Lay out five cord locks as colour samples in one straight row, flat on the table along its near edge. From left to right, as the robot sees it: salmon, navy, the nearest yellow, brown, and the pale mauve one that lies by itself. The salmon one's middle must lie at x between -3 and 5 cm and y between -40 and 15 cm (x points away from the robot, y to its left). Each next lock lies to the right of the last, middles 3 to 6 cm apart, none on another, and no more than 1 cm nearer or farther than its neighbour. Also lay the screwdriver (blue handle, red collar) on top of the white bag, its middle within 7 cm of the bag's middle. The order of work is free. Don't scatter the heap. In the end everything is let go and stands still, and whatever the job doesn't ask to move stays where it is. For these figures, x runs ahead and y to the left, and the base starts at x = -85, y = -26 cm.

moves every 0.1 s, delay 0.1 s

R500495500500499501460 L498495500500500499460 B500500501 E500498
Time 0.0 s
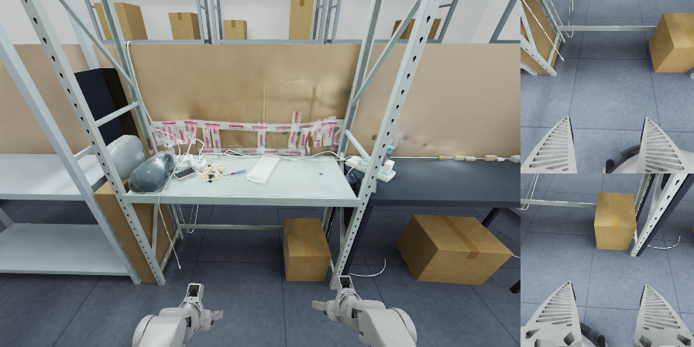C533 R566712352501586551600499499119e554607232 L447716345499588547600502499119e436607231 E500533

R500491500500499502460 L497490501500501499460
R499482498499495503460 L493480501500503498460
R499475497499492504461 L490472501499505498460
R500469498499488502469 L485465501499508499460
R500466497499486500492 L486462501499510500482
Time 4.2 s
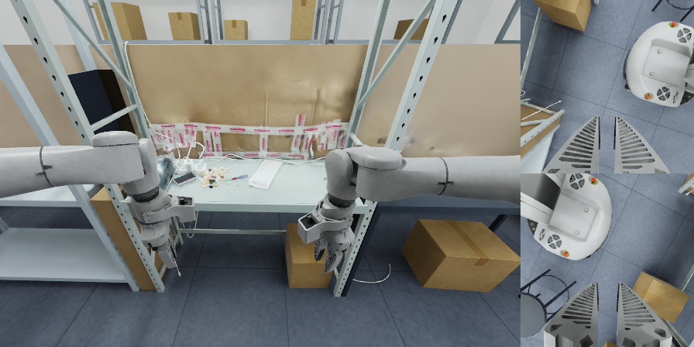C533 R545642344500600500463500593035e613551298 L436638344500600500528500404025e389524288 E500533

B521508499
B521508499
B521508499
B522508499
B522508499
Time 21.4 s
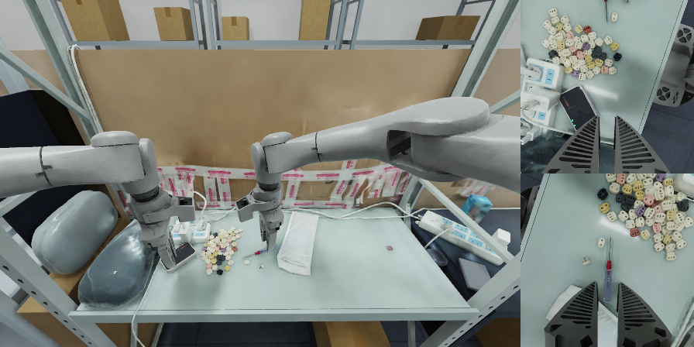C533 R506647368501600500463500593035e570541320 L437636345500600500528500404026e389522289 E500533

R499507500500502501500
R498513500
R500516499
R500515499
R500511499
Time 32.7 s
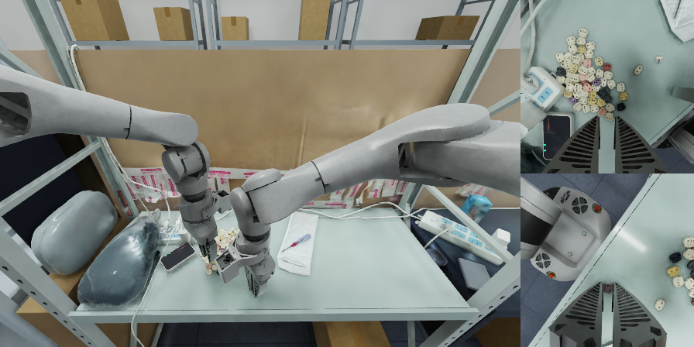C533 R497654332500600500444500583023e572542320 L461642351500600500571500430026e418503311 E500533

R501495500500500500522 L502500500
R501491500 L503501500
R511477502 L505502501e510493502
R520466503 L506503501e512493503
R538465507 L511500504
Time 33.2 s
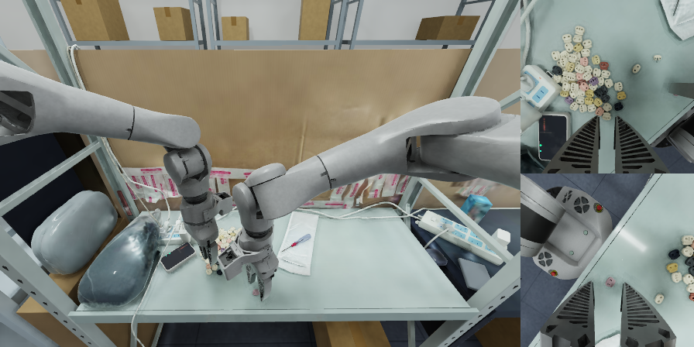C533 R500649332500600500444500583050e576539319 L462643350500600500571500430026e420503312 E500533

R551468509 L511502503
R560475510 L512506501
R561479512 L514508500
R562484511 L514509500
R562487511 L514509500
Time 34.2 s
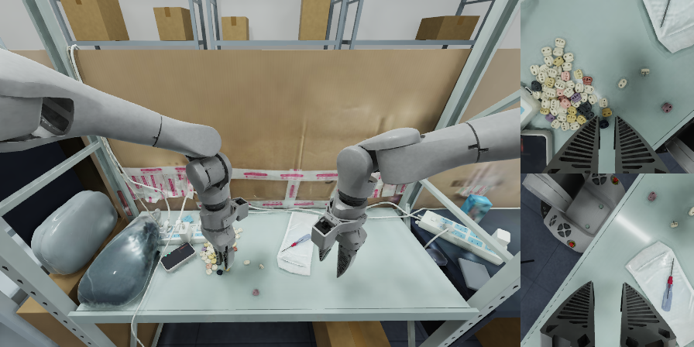C533 R551636340500600500444500583050e618523297 L473648350500600500571500429026e429505316 E500533

R503497501 L502504501
R500498500 L500502502
L500501502
hold
hold
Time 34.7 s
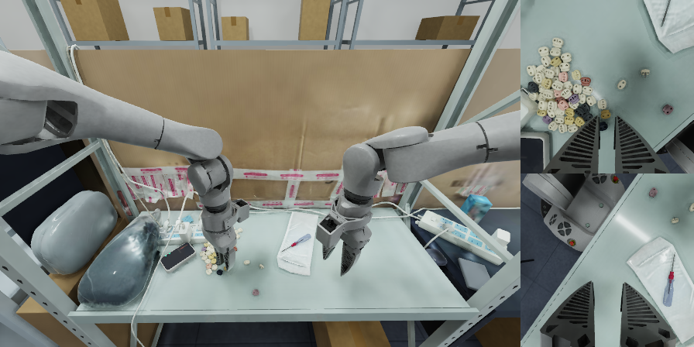C533 R553635340500600500444500583050e619523295 L474649350500600500571500430026e429506316 E500533

hold
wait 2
L500505502
L500510503
L500511501
L500510500
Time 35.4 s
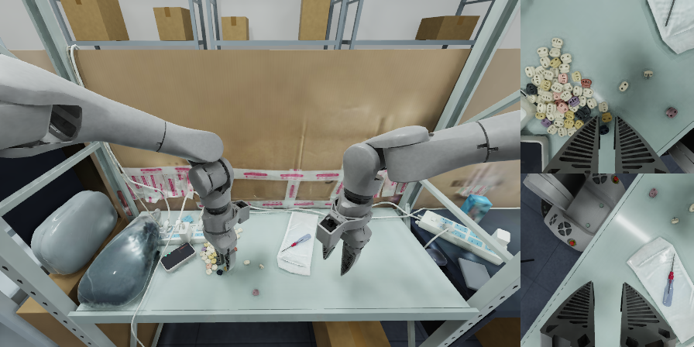C533 R553635340500600500444500583050e619522295 L474652351500600501571501430026e430508317 E500533

L499508499
L499506499
L499504499
L499502499
hold
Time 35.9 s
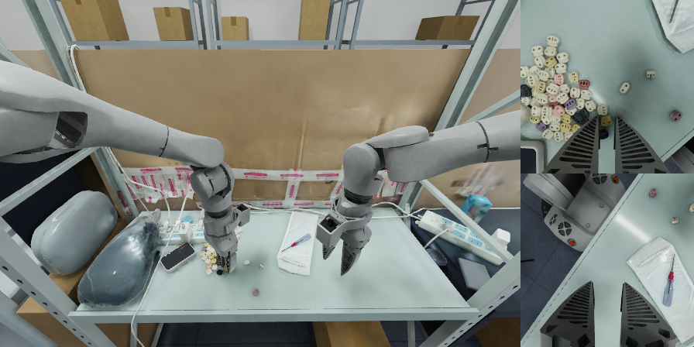C533 R553635340500600500444500583050e619522295 L474654351500600501571500430026e430510317 E500533

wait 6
L500500500500500500485
L500500500500500500485
L500496500500500500493
L500492500500500500494
L501480491500500500494
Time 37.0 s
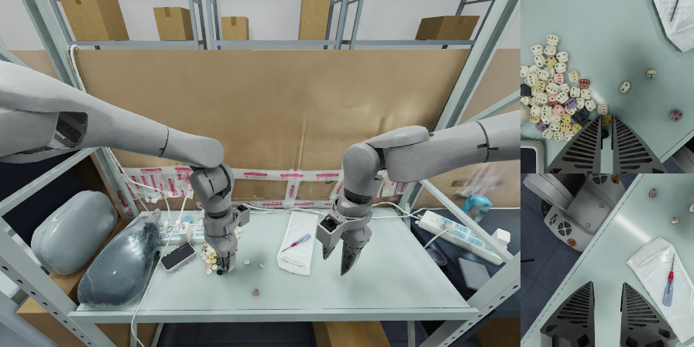C533 R553635340500600500444500583050e619522295 L474654351500600501571500430017e430509317 E500533

L501470481500499500504
L502478466
L504491455
L504506462
L504514477e490514500
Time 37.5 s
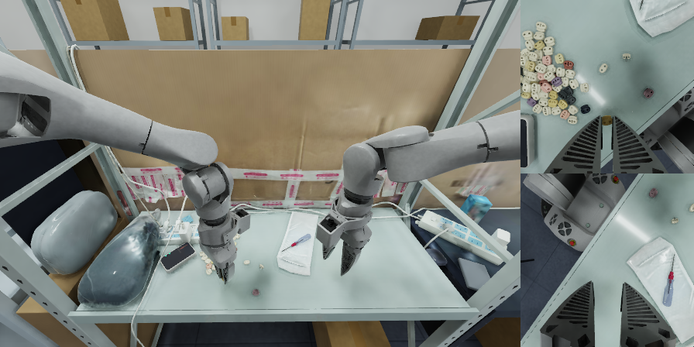C533 R553635340500600500444500583050e619522295 L475648337500600501571501430017e424504314 E500533

L502515488e494516502
L501513492
L500509497
L500506499
L500503499
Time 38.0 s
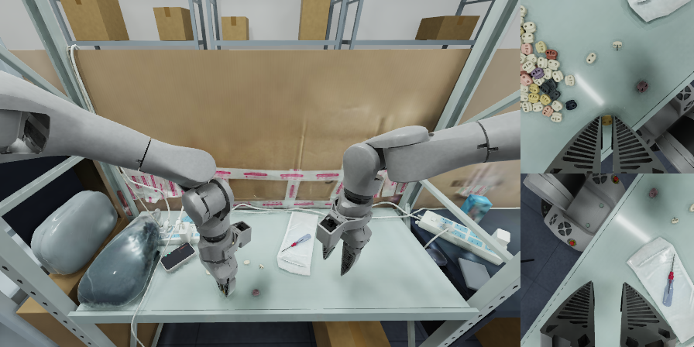C533 R553635340500600500444500583050e619522295 L476653332500600501571500430017e422508314 E500533

hold
hold
hold
L499500500500500500514
L499500500500500500508
L499495500500500500505
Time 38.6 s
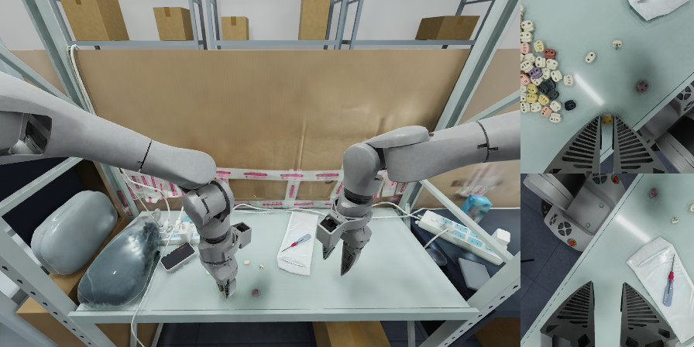C533 R553635340500600500444500583050e619522295 L476654332500600501572500430023e422508314 E500533

L499491500
L498481505499512500500
L497474510500524500500
L493478516500529501500
L491485516500530501500
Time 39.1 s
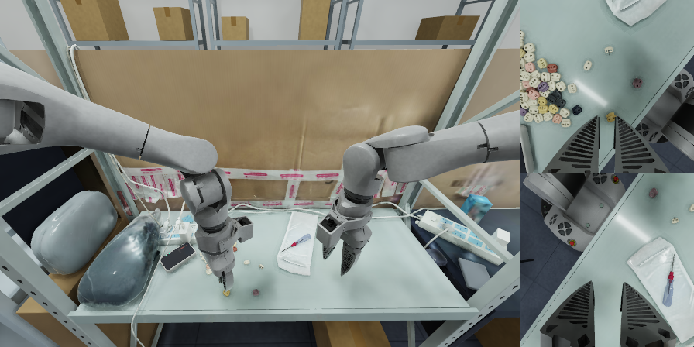C533 R553635340500600500444500583050e619522295 L475647335501600501554500416025e422505313 E500533

L490494516499531501500
L491499513498531500500
L492504515499532500500
L493506519499534500500e509488500
L497507515500526500500
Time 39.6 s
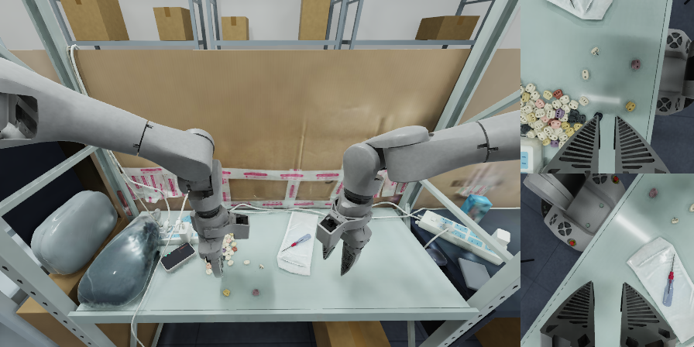C533 R553635340500600500444500583050e619522295 L470647344500600500503500400025e422503312 E500533

L500508512500515499500
L501505506500506499500
L501501502
hold
hold
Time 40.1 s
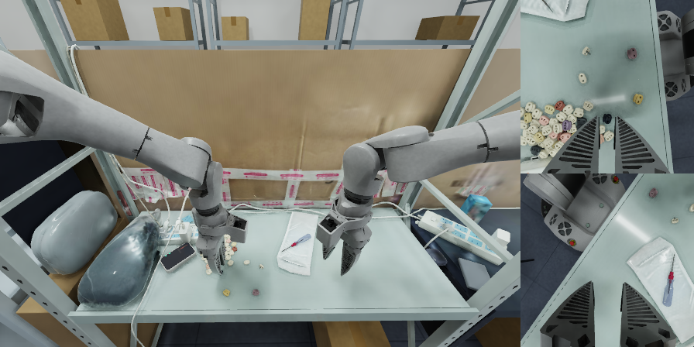C533 R553635340500600500444500583050e619522295 L469650348500600500484500401025e425502313 E500533

L501504500
L501508500
L500510500
L500510500
L500507500
L500505501
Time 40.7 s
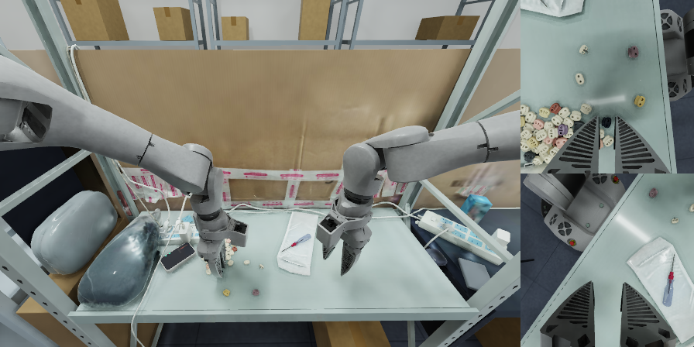C533 R553635340500600500444500583050e619522295 L469654347501600500484500401025e425505314 E500533

L500502502
L500501501
hold
hold
L499500501500500500485
L499500501500500500485
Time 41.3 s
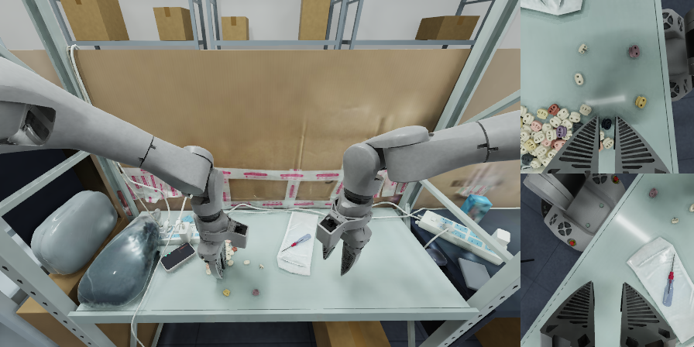C533 R553635340500600500444500583050e619522295 L470655348501600500484500401021e425505314 E500533

L500494500500500500493
L500488499500500500495
L496476485500500500495
L492468470500499500495
L490486465501499500505
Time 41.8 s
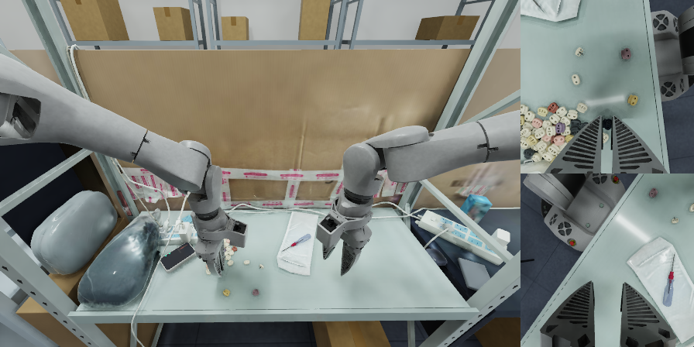C533 R553635340500600500444500583050e619522295 L469650343501600499483499401015e423502313 E500533

L491507466
L494517475
L496517485
L498512493
L499508497e497510502
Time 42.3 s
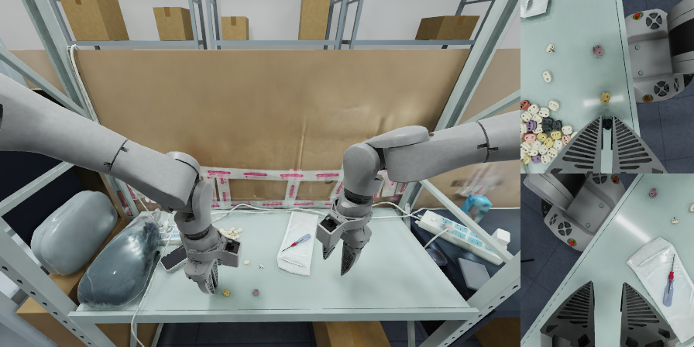C533 R553635340500600500444500583050e619522295 L466653332501600501484501401015e417503310 E500533

L499504500e497507501
L498502499
hold
hold
hold
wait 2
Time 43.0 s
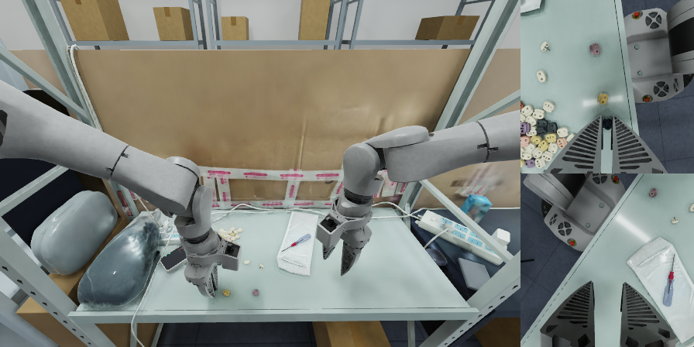C533 R553635340500600500444500583050e619522295 L466654332501600500484500401015e416505310 E500533

hold
L500499500500500500514
L500499500500500500512
L501495501500500500508
L501491501
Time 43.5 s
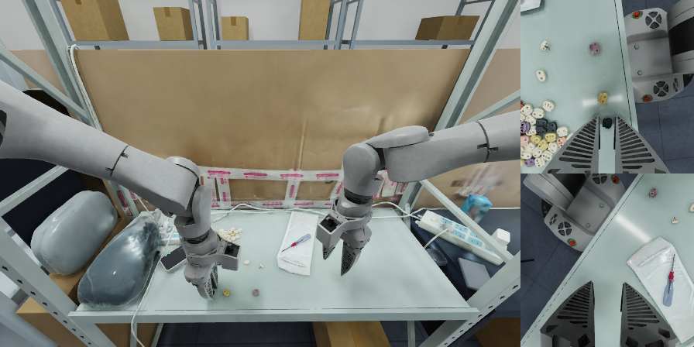C533 R553635340500600500444500583050e619522295 L466654332500600500484500401025e417504310 E500533

L506481512
L510473521500499500500
L518477540500497500500
L525484551500496500500
L528496555500496500500
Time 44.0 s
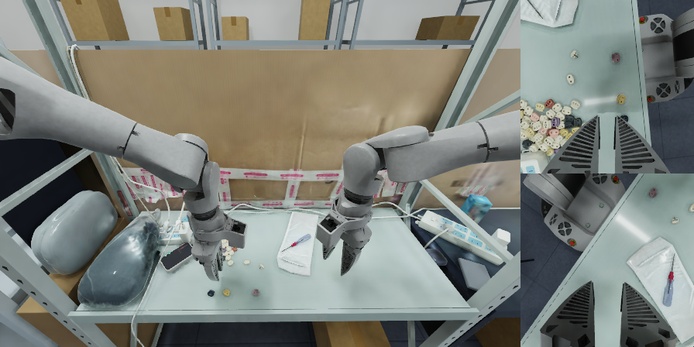C533 R553635340500600500444500583050e619522295 L470645343500600500487500401026e422501311 E500533

L528505552500496500500e537520519
L525511546e533525517
L521516537499498500500
L515516522
L511514513
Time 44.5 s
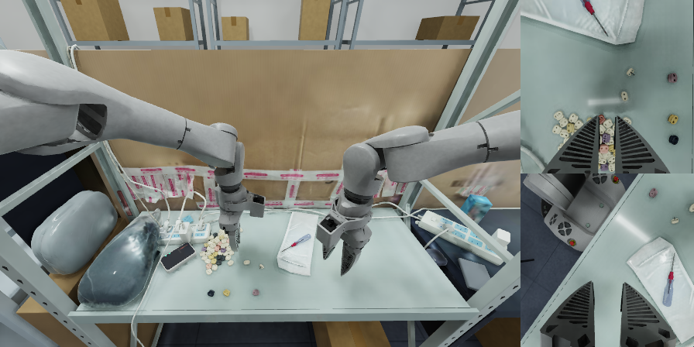C533 R553635340500600500444500583050e619522295 L481647367500600500492500400026e437508318 E500533

L506508504
L503503501
L502500499
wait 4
L501506500
L500513500
